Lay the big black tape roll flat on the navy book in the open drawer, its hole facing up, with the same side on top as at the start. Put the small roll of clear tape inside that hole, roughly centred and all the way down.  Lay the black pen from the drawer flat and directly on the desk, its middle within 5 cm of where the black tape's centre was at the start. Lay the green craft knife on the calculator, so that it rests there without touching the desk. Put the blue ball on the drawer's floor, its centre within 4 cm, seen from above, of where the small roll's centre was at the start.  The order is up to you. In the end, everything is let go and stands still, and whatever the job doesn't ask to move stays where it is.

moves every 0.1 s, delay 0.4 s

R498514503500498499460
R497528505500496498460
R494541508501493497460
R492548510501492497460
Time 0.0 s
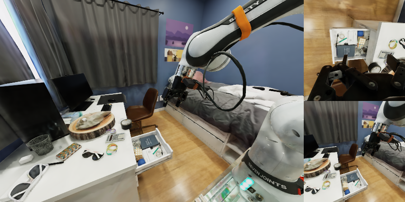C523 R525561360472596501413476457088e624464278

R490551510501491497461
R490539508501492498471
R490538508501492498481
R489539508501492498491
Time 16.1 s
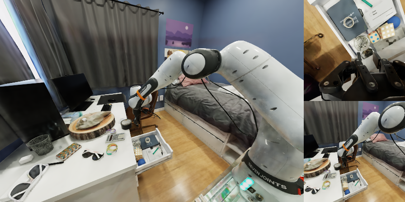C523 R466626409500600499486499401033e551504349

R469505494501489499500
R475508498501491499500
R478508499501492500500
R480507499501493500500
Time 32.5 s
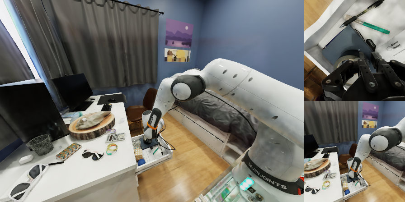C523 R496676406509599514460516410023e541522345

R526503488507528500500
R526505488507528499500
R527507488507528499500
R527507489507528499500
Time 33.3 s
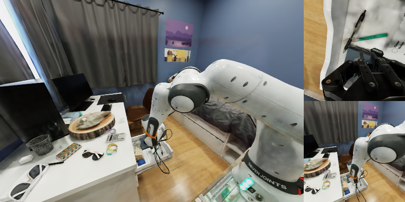C523 R505677401520596522420528448023e533524330

R526515493505523498500
R521513495503516498500
R518515497501510499500
R515515499500506499500
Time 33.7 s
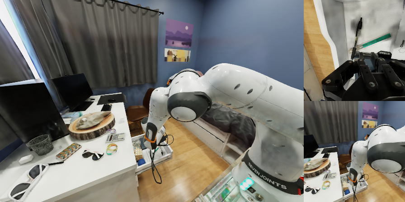C523 R510678399526594522410532471023e530526325

R515514499499504500500
R514514499499504500500
R513514500499503500500
R512514500499503501500
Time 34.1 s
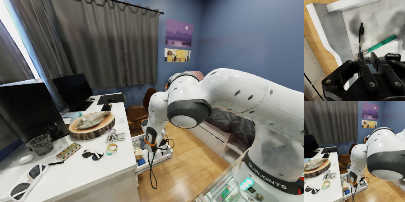C523 R514682399530593522407534485023e529530322

R511514501499503501500
R510513501499503501500
R509510501499503502500
R508508500498503502500
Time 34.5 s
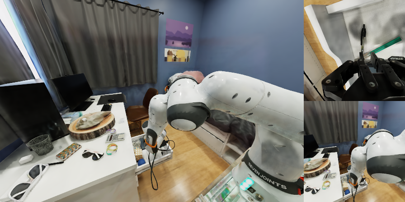C523 R516684399532592522408535485023e529532322

R508507500498503502500
R507506500498503502500
R507506499498503502500
R506506498498502502500
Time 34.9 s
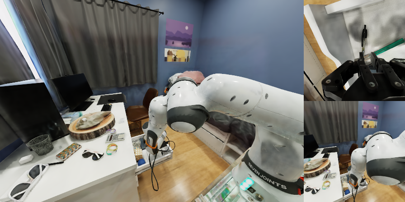C523 R517686399532592522408536486023e529534323

R503505497
R501503497
R500500497
R500499498
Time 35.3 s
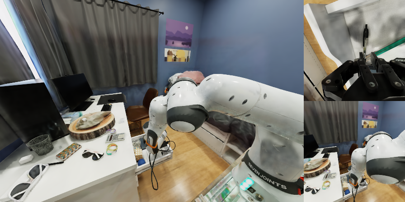C523 R518687400532592521407535488023e529534324

R500498499
R501498499
R501498499
R501498499
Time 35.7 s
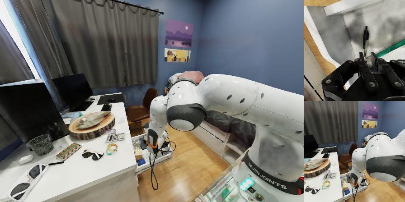C523 R518688399531593520407534488023e529535325

R501498499
R501498499
R501498499
R501498499
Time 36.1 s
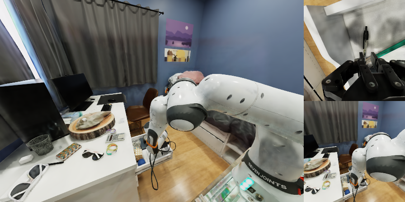C523 R518688399531593520407534487023e529535325

R502503501
R503507502500501500500
R503510503
R503513504500502500500
R502513504
R501514505
R500515505
R498515505
R498514504
R498514504
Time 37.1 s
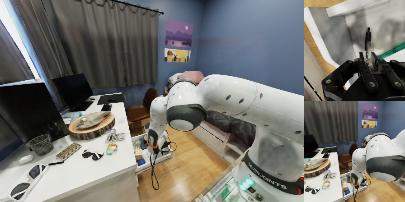C523 R520689399532593519407534488023e530535326

R498512504
R497510504
R497509505
R496509505
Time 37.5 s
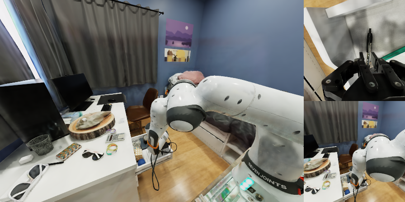C523 R521691399532593519407534488023e530537326

R496509505
R496509505
R497508504
R498506503
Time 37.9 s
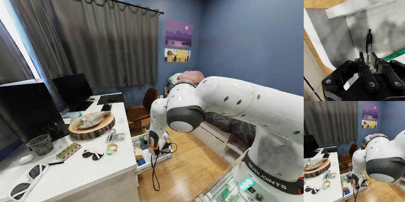C523 R522692399532593519407534488023e530537326

R499503501
hold
R500500500
hold
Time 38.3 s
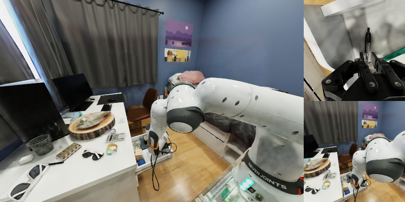C523 R521693400531593519407534488023e530539327

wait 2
R500500500500500500477
R500500500500500500477
R500500500500500500481
R501499500500500500491
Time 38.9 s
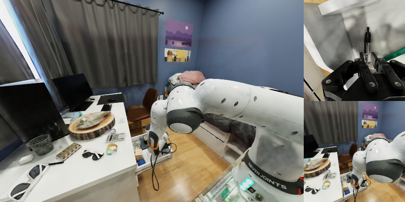C523 R521694400531593519407534489023e530540327

R501499499500500500493
R501499499500500500493
R501499499500500500493
hold
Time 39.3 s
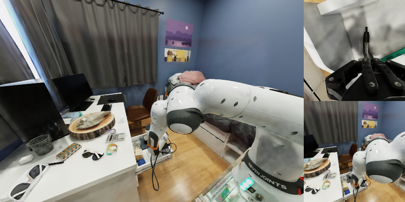C523 R521694400531593519407534488007e530540327

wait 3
R498483498
R495467496
R493454494
R493445492
R497454491
R503467490499499497493
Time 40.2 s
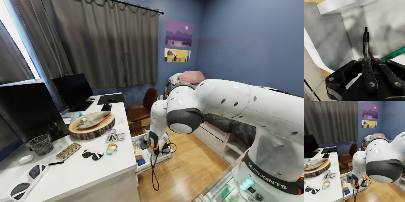C523 R520694400531593519406533489007e530539327

R508479491499499496493
R510487494499498496493
R508491497499498496493
R504494499
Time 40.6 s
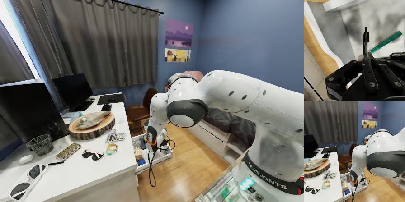C523 R515683400528594520405530490007e530530325

R500496500
R498498501
R498500501
R498501501
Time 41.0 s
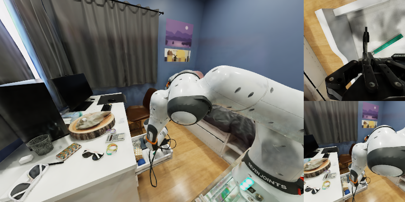C523 R518680398531593519406533489007e530527324

hold
R499501501
R499501501
R499501501
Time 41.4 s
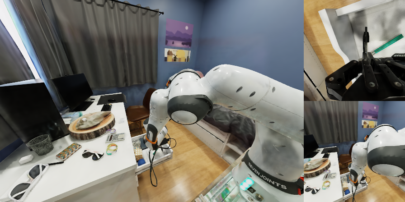C523 R518679398532593519407534489007e530526323

R499501501
R499501501
R499501501
R499501501
R490488503499498502493
R482474505498496503493
R471455508496493506493
R465440508494492507493
R463431507493491508493
R464428506492491508493
R464429504492490508493
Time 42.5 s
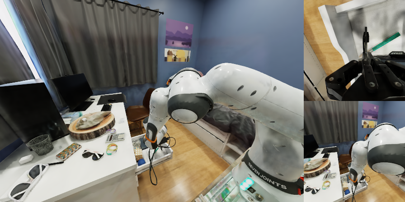C523 R515676399530593520407533485007e531524323

R463433502492490508493
R457439500491489508493
R451445498491488509493
R449457499492489508493
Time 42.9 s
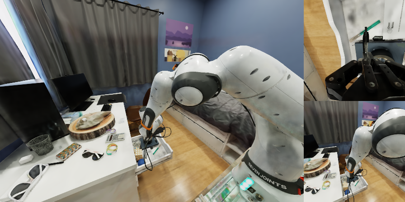C523 R501654404520596517407524473007e536509325

R451467499493491507493
R453476500494492506493
R465487500496495505493
R463492500496495504493
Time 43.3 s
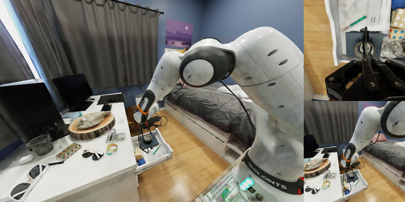C523 R487635405511599512409515461007e542499328

R459495499496495504493
R451495500496494505493
R459499502497495504493
R457503502496495505493
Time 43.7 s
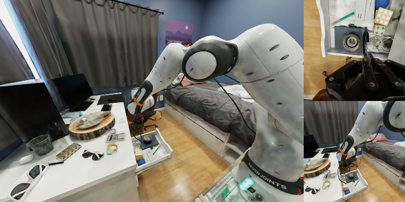C523 R477628404506600508411509454007e543497330

R454506502496495505493
R447506501495494505493
R455507501496496505493
R452509501496495505493
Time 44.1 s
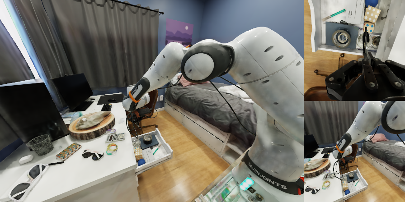C523 R465624403502600505414504448007e543500332

R452510500495495506493
R452510500495495506493
R456510501495496506493
R464517502496498505493
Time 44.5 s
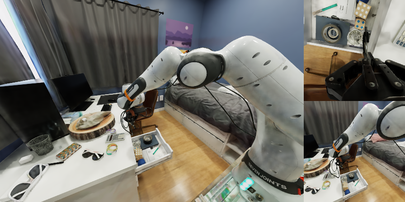C523 R455622402499600502417500444007e541505334

R472521502497499504493
R477524501497500504493
R481523500497500504493
R483520499497500503493
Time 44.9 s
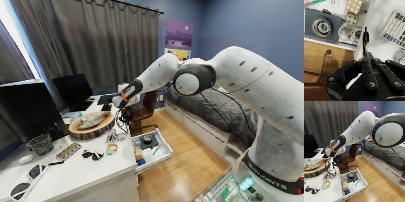C523 R445622401496600499421496439007e539513337

R485515499498501503493
R487514499498501503493
R489515499498501503493
R490513499498501503493
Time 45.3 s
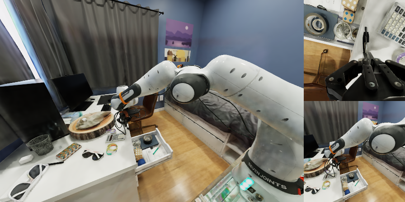C523 R441627402495600498422495438007e537519339

R491513499497502503493
R491513499497502503493
R491511499497502503517
R491510498498502503517
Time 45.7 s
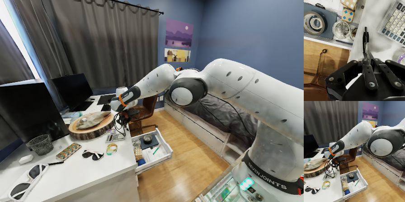C523 R440629402495600499422495438007e537523339

R491508498498501503516
R492508497498501503507
R492508498498501503500
R492508498498502503500
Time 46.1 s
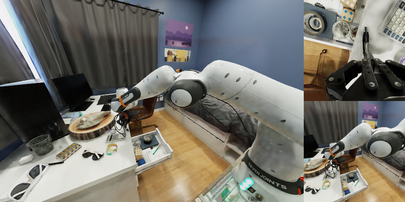C523 R440631402495600498422495438013e537524339

R493507499498501503500
R494505500
R496503501
R497501502
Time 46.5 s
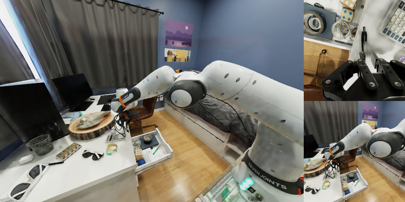C523 R439631401494600497422494438024e537525340

R498501501
hold
hold
hold
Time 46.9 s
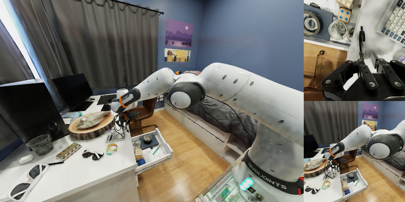C523 R438632401493600496421492439024e537527340

hold
R501494499
R501488499
R508484500500502499500
R516481500500504499500
R531484500500511498500
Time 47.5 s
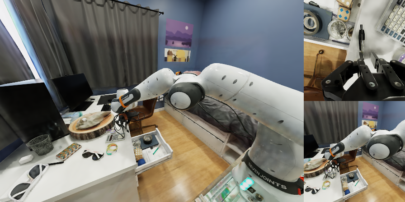C523 R437632402492600496421491439024e537527341

R546489500499516498500
R552492498499518497500
R558493496499520496500
R562493493499521496500
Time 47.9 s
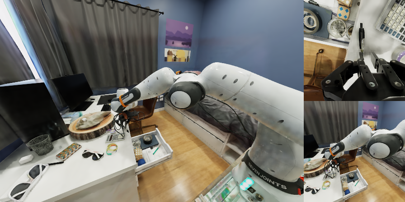C523 R437631403491600497421491439024e537525340

R561493491499520496500
R563495490499521496500
R563497489499521496500
R560498488499521496500
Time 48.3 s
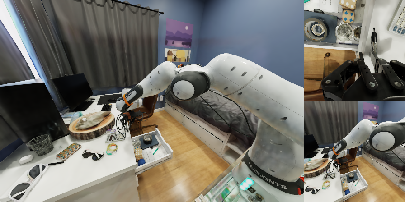C523 R449632406491600498412491454024e539515340

R558503487499521496500
R556507487499521497500
R553508487500520497500
R551513487500522497500
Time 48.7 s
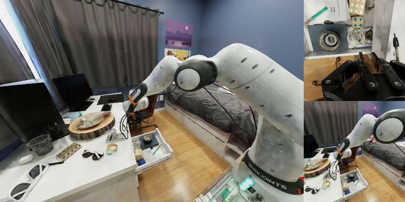C523 R461634407492600498405492469024e542508339

R550515486499524496500
R540511486499520497500
R538514487500520497500
R537518488500521497500
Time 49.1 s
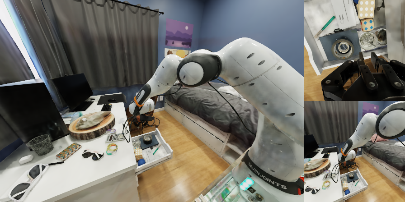C523 R474640407493600499401493486024e543504338

R534518489500520497500
R534524490500520497500
R533528491501520497500
R531529491501520497500
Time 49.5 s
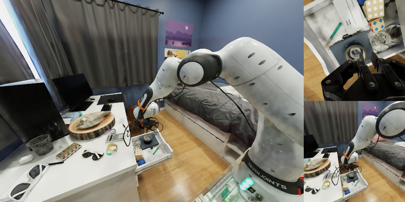C523 R484647405495600499400495505024e543504338

R531532490500520497500
R530534489500521497500
R528533490500520498500
R527534490500520498500
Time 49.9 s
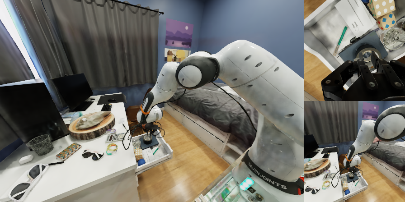C523 R492656403496600499403496523024e542507339

R527535491499521498500
R526532492499520498500
R521531494499517499500
R514528496500514500500
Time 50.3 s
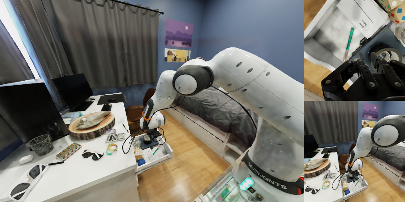C523 R500667402498600500409498540024e540513340

R508524498500511500500
R505518499500509500500
R502515500500507500500
R500512500500505501500
